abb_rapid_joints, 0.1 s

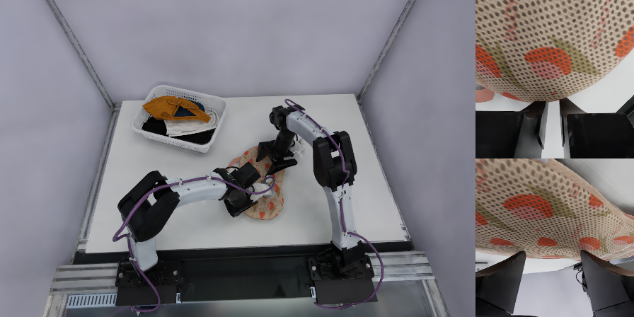R joints 18 133 108 -73 -18 87, 364 -91 49, -23 25 -94, -92 -37 12, 75. L joints -54 106 65 -33 7 16, 199 19 18, 6 -28 -96, -94 -34 4, 11. Camera -163 19 953, 53 -1 -85, -3 -100 -1
T_ROB_R: MoveAbsJ [18.2,132.7,107.9,-73.2,-18.4,86.7], vmax, fine, tool0;
T_ROB_R: g_MoveTo 75.1;
T_ROB_L: MoveAbsJ [-53.9,106.3,64.7,-32.8,6.8,15.7], vmax, fine, tool0;
T_ROB_L: g_MoveTo 11.0;

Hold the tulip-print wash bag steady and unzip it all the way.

T_ROB_R: MoveAbsJ [18.4,135.0,106.1,-72.1,-14.7,87.3], vmax, fine, tool0;
T_ROB_R: g_MoveTo 75.4;
T_ROB_L: MoveAbsJ [-57.7,106.4,64.0,-32.1,0.5,-4.0], vmax, fine, tool0;
T_ROB_L: g_MoveTo 0.0;
